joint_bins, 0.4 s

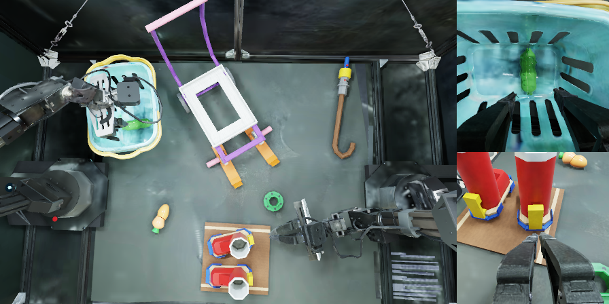R joints 16 12 67 3 -61 -1, -103 -103 69, -24 91 -34, 97 25 0, 0. L joints 59 -16 43 -14 54 54, 209 299 127, 2 -26 -97, -98 -19 3, 39. Camera 3 7 866, 15 2 -99, 1 -100 -1

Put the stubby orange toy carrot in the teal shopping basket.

128 128 128 128 128 128 0 88 127 103 129 168 43 172
